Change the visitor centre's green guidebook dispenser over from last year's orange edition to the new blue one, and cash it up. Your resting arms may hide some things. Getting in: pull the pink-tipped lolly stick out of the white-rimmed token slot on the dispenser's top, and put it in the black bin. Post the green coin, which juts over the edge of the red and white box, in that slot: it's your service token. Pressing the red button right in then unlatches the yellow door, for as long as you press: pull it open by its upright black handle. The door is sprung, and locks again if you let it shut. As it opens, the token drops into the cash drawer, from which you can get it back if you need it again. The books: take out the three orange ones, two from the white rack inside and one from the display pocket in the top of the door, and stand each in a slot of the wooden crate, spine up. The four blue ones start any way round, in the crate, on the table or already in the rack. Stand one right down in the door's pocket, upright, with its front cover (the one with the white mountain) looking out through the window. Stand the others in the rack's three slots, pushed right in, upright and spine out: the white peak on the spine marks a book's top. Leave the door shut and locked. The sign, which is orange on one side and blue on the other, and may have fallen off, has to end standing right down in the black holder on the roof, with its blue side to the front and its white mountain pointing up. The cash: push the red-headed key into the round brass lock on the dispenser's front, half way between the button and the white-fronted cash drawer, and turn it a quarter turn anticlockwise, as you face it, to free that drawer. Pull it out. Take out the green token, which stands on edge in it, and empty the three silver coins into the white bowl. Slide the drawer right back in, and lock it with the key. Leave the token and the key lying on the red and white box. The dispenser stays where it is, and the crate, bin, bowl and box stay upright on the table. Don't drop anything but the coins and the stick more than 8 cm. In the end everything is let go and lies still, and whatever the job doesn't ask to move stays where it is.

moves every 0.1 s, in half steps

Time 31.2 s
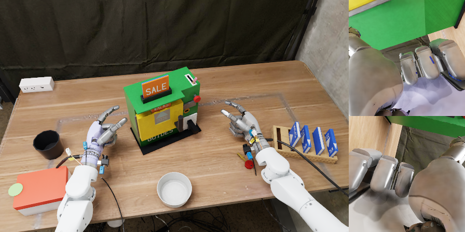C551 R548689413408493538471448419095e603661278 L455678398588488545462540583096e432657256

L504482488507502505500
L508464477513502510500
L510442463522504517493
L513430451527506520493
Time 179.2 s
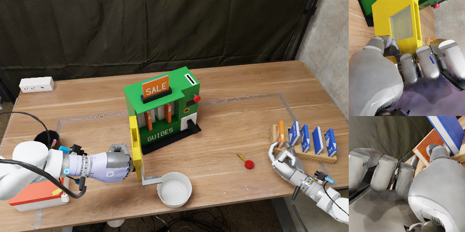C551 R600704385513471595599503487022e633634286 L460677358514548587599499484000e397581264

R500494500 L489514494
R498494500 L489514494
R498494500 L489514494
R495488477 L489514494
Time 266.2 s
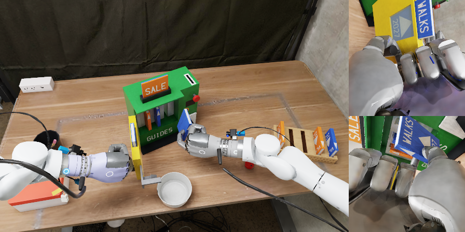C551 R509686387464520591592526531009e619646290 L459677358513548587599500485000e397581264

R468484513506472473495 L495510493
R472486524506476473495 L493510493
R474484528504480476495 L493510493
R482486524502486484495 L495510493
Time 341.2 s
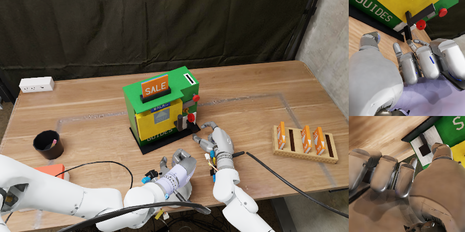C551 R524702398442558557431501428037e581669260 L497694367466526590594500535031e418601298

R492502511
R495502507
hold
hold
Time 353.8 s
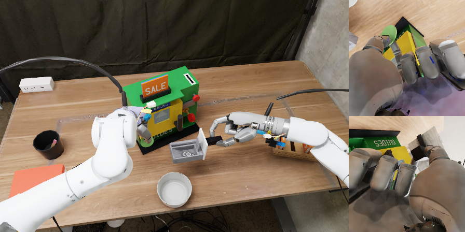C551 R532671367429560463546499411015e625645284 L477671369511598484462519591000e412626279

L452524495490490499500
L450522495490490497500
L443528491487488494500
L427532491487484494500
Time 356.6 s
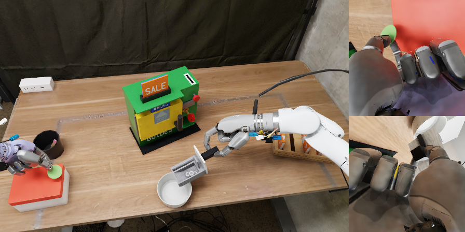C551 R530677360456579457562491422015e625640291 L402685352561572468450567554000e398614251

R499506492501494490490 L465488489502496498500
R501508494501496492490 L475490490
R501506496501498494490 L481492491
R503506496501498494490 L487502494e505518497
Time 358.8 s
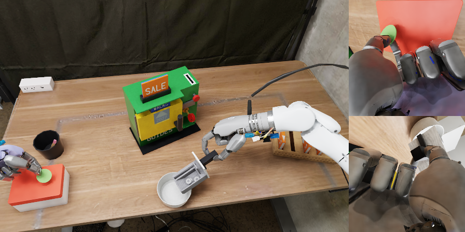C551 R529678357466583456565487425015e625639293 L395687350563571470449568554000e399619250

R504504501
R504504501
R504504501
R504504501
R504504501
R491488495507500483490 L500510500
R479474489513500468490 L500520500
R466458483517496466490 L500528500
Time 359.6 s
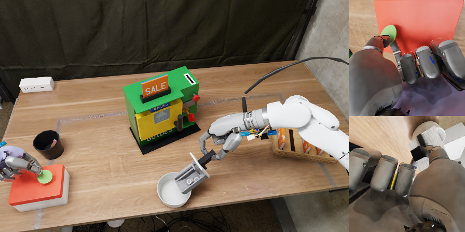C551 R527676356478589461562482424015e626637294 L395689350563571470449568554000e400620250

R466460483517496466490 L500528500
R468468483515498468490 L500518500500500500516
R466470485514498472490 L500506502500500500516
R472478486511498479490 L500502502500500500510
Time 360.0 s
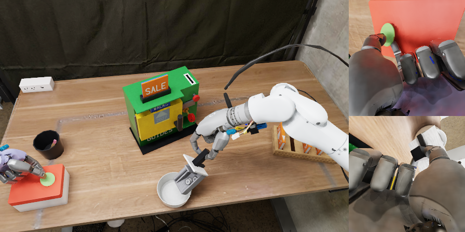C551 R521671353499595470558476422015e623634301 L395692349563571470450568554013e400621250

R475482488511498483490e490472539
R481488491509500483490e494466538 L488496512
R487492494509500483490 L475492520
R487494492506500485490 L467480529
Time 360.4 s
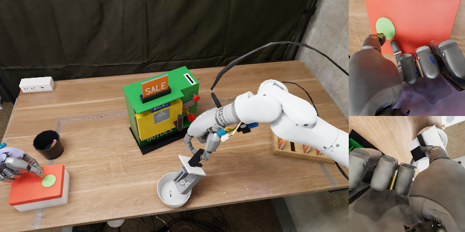C551 R518668352510596475555474421015e621630307 L391692351563571469450568553014e401622253

R483492491506498487490 L467470533
R483492493506498487490e486464538 L483454536509494495500
R483494493506500487490e488456541 L497444536514490490500
R488494496508500485490 L521442523519488483508
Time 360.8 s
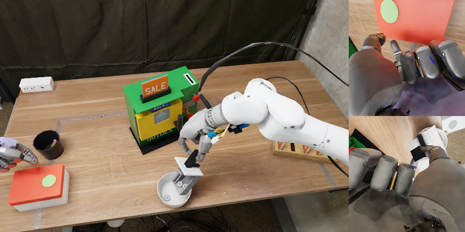C551 R514667351519596479553472420015e617625314 L390683358568569476451567556016e401621257

R487496492506500485490 L541446512524486477508
R489496492503500492490e488468527 L529472498514492486500
R489496494503500492490e492460527 L528476488512492488505
R496496501508502487490 L542462492517488482500
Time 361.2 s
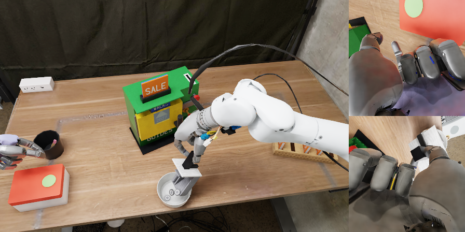C551 R512666349525595482551471419015e613620320 L397675359578562490456566561023e401622247

R492498499505500491490 L536468489514492486500
R489500494503498492490e484468524 L537472481512492486500
R490500497503500490490e481458530 L546462479517488482500
R492496499505500491490 L541466480515490484500
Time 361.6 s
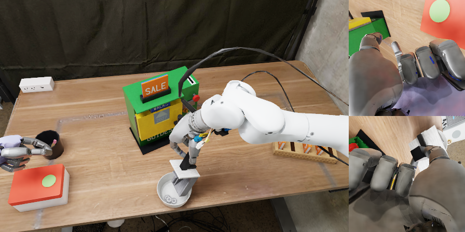C551 R510666348531594484550470419015e609615325 L406667356585553502459563565024e402626235

R490498499506500489490 L538466473514490486500
R488500496506502487490e465462529 L543460470517490484500
R487500494506502489490e465452531 L545458466517490484500
R488498498508500485490 L537464467514490486500
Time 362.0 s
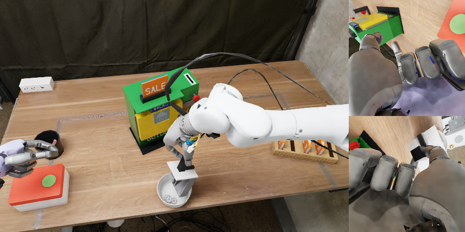C551 R507666347538591487547469418015e602608330 L415660351589543513461560570024e407633224

R486500496508500485490 L531468470512492488500
R484502496506500487490 L526474476509492491500
R490502499506502489490e463450521 L521478481507494493500
R496500501505502491490e471452516 L517482484505496495500
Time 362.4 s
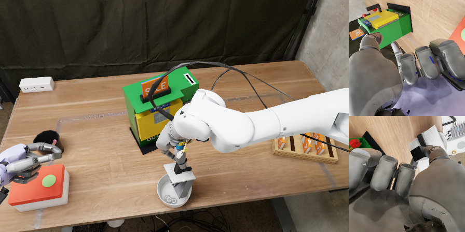C551 R504666345546588490545468417015e594602334 L420655347591536520461558572024e412638216

R499498506505500495490 L512486488505496495500
R501498506 L512488490503496496500
R501500504 L510490489503498496500
Re499462504 L509488491503498496500
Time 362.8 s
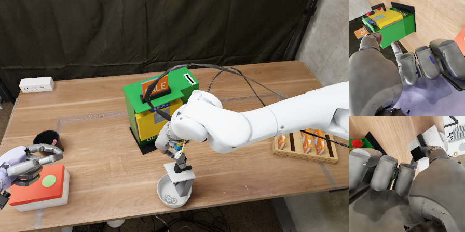C551 R504667345547588491545468417015e592598335 L422652345592533523461557572024e415640213

Re497452506 L507490491503498496500
R505494509 L509490493504498499500
R503496505 L505494495
L505496497
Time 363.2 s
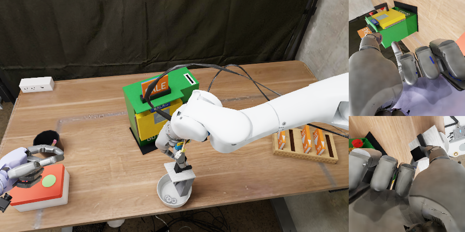C551 R504666346547588492544468416015e592592335 L423651343592532524461557573024e416641211

Re500482502
Re500482502
R501496504
hold
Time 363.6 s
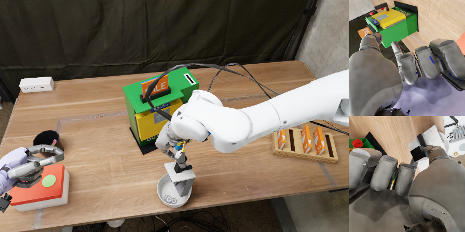C551 R504666346547588492544468416015e592590335 L423651343592532524461556573024e416641211

hold
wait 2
R509490505497502508490
R519480509493502517490
R526474518490504527490
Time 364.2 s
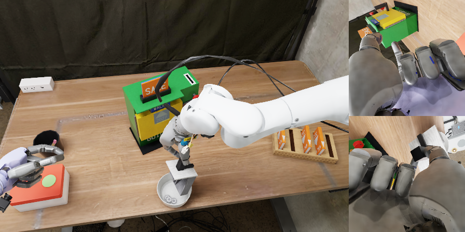C551 R506664347540591488546469417015e600592333 L423651343592532524461556573024e416641211

R527472522491506533490e604506457
R522484532495514534490e592512455
R516494539501518533490
R511510536501522533490
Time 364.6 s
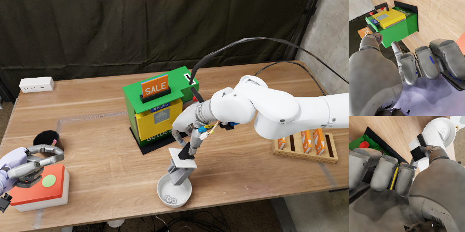C551 R510661354516597484544479413015e617596324 L423651343592532524461556573024e416641211

R509520532501524531490
R509526534502524529490
R509530534502524529490
R513538532504528529490
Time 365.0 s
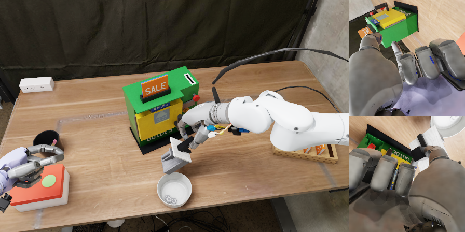C551 R511665362492599487531490406015e626604316 L423651343592532524461556573024e416641211

R514544530504528529490
R517552523502528527490
R519554523504528525490
R521556519505528523490
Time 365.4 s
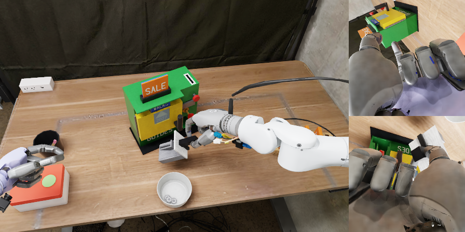C551 R513673368471595495513499401015e630613308 L423651343592532524461556573024e416641211

R522558515505530523490
R526558514505532523490
R527556510505530523490
R530554504505530523490
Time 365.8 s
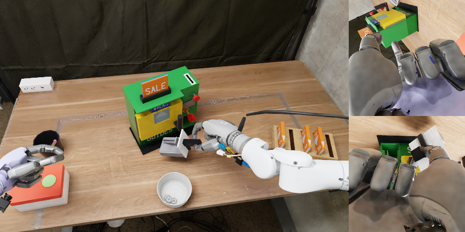C551 R518682372455589509491505401015e632622300 L423651343592532524461556573024e416641211

R530550502507530523490
R529546496507530521490
R529542494505532521490
R529536492505532523490
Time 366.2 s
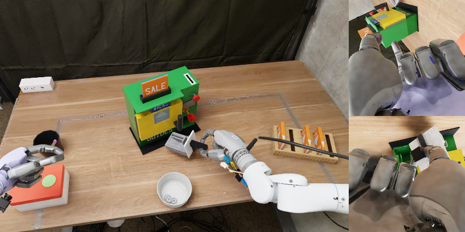C551 R524689373445580525468508406015e631632292 L423651343592532524461556573024e416641211

R529532492505532523490
R532530491505532521490e485562437
R534528489505532521490e480566428
R536526489505534523490
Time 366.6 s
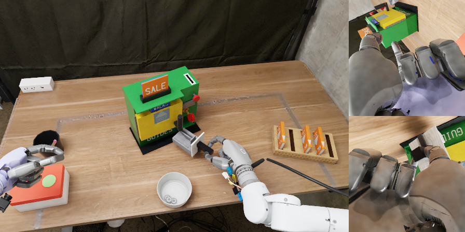C551 R530694372441569542447506416015e627643281 L423651343592532524461556573024e416641211

R537526493503534521490
R526524502503530521490
R521524509503530519490e442568414
R514522514500518510490e452550440
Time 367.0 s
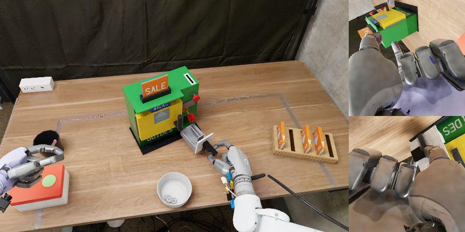C551 R533697373442560555431500427015e619655269 L423651343592532524461556573024e416641211

R506520513497508504490
R503508519
R495502518
R496502516e477516478
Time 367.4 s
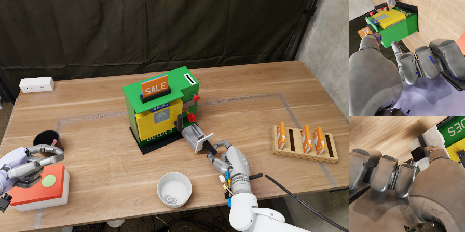C551 R533699376443560556430499429015e615658267 L423651343592532524461556573024e416641211

R494502513e472520470
R502510510
R505508507
R503500505
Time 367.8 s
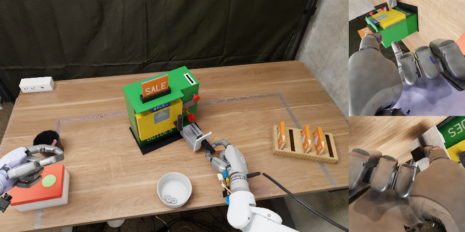C551 R532701377443560556429499429015e612660263 L423651343592532524461556573025e416641211

R501496504
R502498502
Re497502491
hold
hold
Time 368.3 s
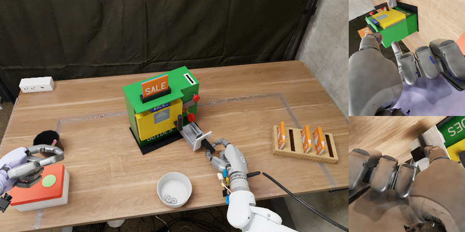C551 R532700377443560556429499429015e611661263 L423651343592532524461556573025e416641211

hold
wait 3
R495500505498504498490
R492504511495510493490
R492502511495510493490e449524488
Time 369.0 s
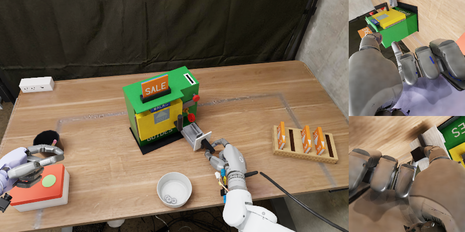C551 R532701379447563557427500432015e607662263 L423651343592532524461556573025e416641211

R490500511497510493490e444524484
R497510510493514493490
R497512510493512493490
R497498508498506498490
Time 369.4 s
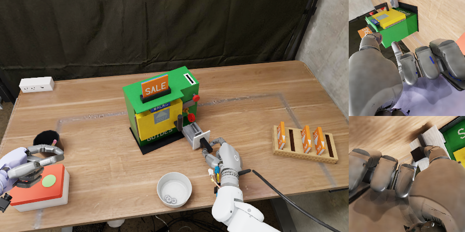C551 R530702380454567558422500438015e598666262 L423651343592532524461556573025e416641211

R499496504e483506489
Re488504488
R500504498
hold
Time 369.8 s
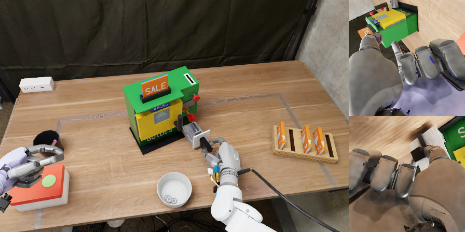C551 R530702381454567559422501438015e596667261 L423651343592532524461556573025e416641211

hold
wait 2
R500500502500502500490
R497500504500504500490
R497500506
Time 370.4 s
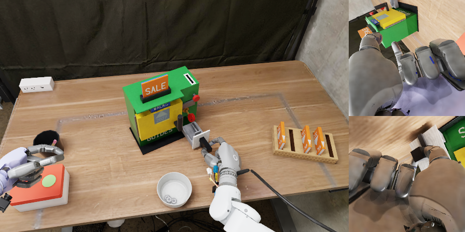C551 R530702381455567559421500439014e594667260 L423651343592532524461556573025e416641211

R497498508e473506488
R497498510e472506486
R497504508
R496506512
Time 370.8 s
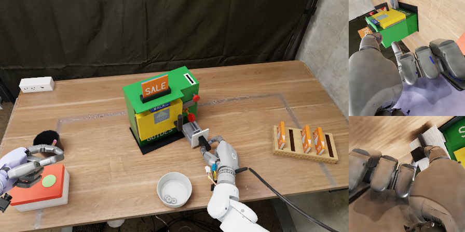C551 R529702382455567559420500439014e591668259 L423651343592532524461556573025e416641211

R494498515
R494496511
R497498504e487502494
R498498502e489502492
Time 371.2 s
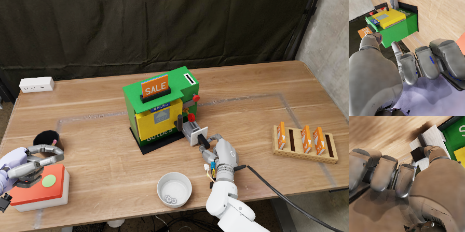C551 R529702384455567559421501439014e589668260 L423651343592532524461556573025e416641211

hold
hold
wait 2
R489502519
R480504539
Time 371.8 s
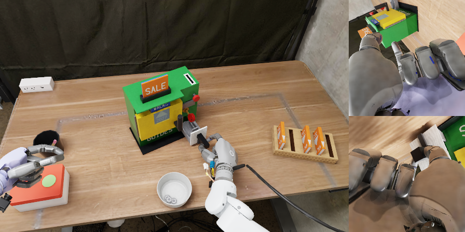C551 R528702386455567559420501440014e587668261 L423651343592532524461556573025e416641211

R476500549
R475500547
R475500543
R478498539
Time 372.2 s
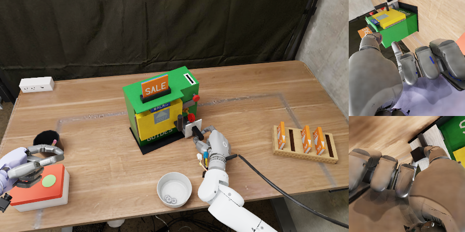C551 R523703395455567560420501440014e582668268 L423651343592532524461556573025e416641211

R486498528
R487498522e478498513
R487500520e478498511
R487500518
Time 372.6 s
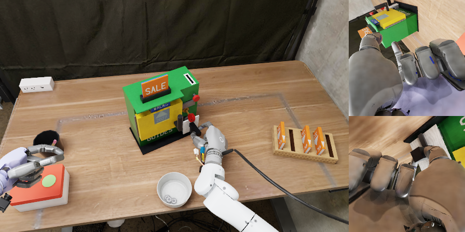C551 R521703400456567560420501440014e578667272 L423651343592532524461556573025e416641211

R489498517
R490498515
R493498509
R493498509
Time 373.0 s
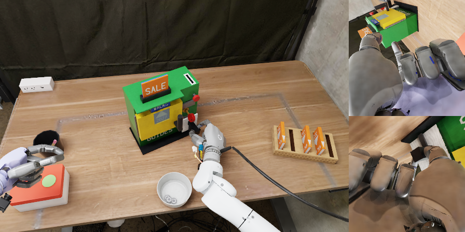C551 R520703402456567560420501440014e577667274 L423651343592532524461556573025e416641211

R490498511
R490498511
R493498509
R495498505
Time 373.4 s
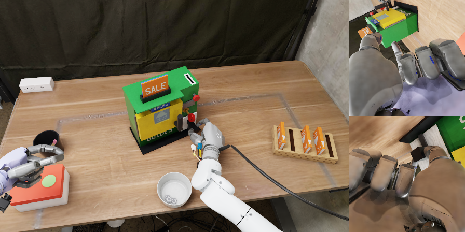C551 R520703403456567560420501440014e576666275 L423651343592532524461556573025e416641211

R495498503
R495498503
R496498501
R496498501
R496498501
R496498501
R496498501
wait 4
R497498504
R495498503
R495498503
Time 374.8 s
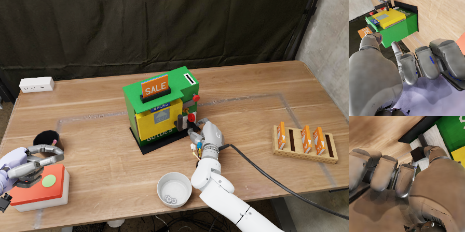C551 R519703404456567559420501440014e576666276 L423651343592532524461556573025e416641211

R497498504
R497498504
R498498502
R498496502
R498496502
R498498502
R498498502
R498496502
R498496502
hold
R498498502
R498498502
R498496502
R497496504
R495498505
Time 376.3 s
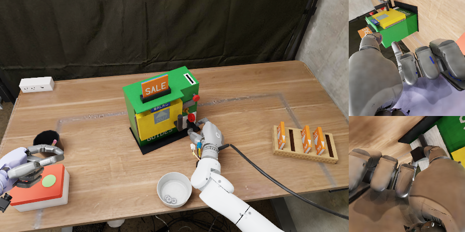C551 R519703404456567559420501440014e575666276 L423651343592532524461556573025e416641211

R495498505
R497496504
R497496504
R497496504
R498496502
R498496502
R498496502
R498496502
R498496502
R498496502
R498496502
R498496502
R498496502
R498496502500500500522
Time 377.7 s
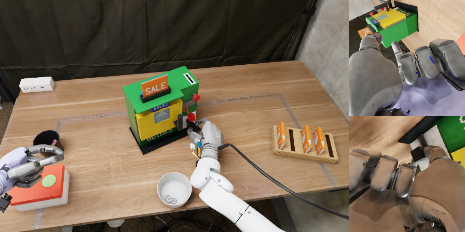C551 R519703404456567559420501440014e575666276 L423651343592532524461556573025e416641211

R498496502500500500522
R498496502500500500516
R502504498
R505508497
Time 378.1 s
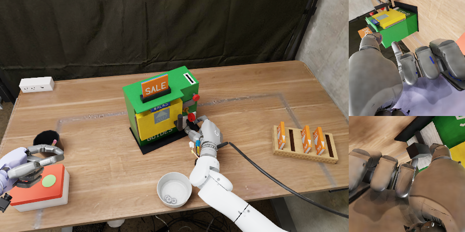C551 R518701405455566560421501439030e575666277 L423651343592532524461556573025e416641211

R505508497
R507510497
R519492481
R529472466
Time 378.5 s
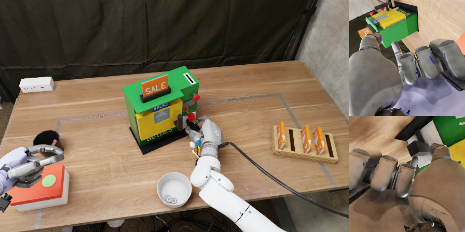C551 R519699403455567559421501439030e577666276 L423651343592532524461556573025e416641211

R533446452497490495500
R531430444493478491500
R514422462494470489500
R495424479494468489500
